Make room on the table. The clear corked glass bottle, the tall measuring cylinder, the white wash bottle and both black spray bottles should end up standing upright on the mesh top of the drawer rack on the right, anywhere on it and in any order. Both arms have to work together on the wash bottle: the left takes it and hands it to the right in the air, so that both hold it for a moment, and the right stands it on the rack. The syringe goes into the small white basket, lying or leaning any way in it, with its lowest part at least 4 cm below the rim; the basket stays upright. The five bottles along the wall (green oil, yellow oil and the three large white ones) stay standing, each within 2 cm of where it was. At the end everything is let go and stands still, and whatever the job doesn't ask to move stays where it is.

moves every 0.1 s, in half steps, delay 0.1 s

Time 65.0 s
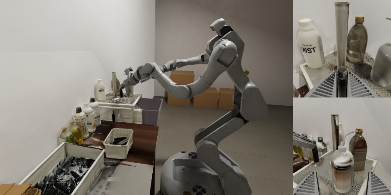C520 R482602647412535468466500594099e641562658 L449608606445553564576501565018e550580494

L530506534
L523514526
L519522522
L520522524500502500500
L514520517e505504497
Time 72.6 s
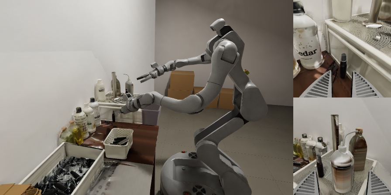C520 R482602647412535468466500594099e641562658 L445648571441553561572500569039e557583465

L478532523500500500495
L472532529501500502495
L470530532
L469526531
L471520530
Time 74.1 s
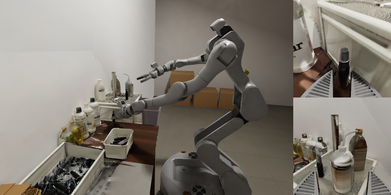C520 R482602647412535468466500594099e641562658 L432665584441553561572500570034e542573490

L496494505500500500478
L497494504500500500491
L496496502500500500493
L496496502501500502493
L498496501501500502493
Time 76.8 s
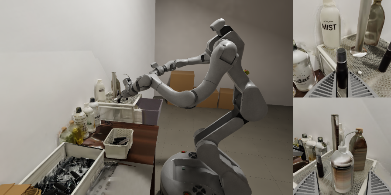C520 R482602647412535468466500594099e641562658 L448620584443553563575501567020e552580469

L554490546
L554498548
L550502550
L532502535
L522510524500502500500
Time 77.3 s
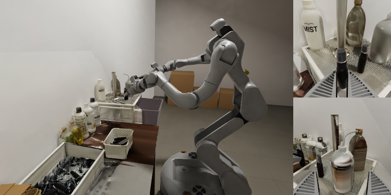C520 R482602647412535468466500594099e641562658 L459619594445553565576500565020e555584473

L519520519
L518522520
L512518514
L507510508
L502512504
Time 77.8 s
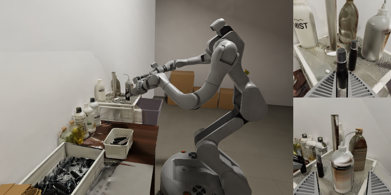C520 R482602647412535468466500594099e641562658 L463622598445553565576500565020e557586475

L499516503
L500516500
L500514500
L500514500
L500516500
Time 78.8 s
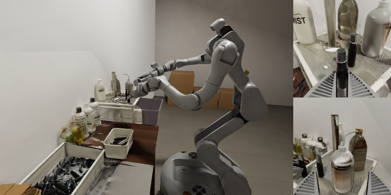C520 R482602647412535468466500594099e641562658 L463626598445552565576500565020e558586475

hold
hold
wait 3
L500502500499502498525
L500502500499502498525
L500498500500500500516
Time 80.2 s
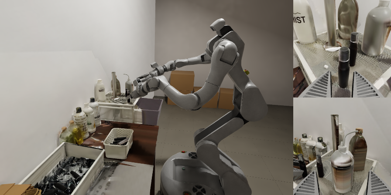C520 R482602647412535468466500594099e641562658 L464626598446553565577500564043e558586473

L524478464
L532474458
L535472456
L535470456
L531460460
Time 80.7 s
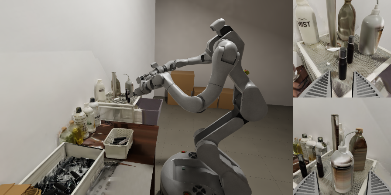C520 R482602647412535468466500594099e641562658 L471618589445553565577500564043e562587467

L528450464
L519452476e496492484
L510460485e489488488
L498476488
L494488494
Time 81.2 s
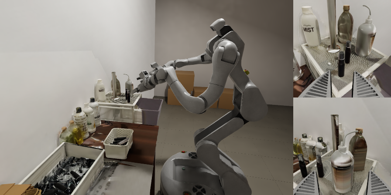C520 R482602647412535468466500594099e641562658 L476608584446553565577500564043e563587464

L496498497
L495498496
L496498497
L496498497
L496498497
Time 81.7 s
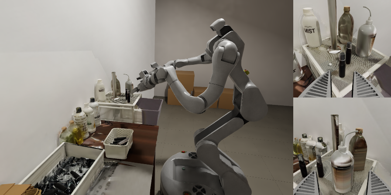C520 R482602647412535468466500594099e641562658 L476608584445553565577500564043e563587464

hold
hold
hold
hold
hold
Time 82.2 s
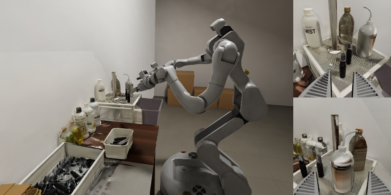C520 R482602647412535468466500594099e641562658 L475608584445553565576500564043e563587464

hold
hold
hold
hold
hold
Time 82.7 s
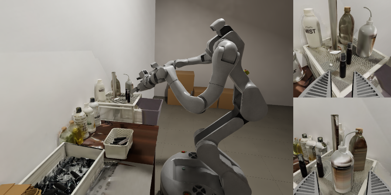C520 R482602647412535468466500594099e641562658 L475608584445553565576500564043e563587464

done
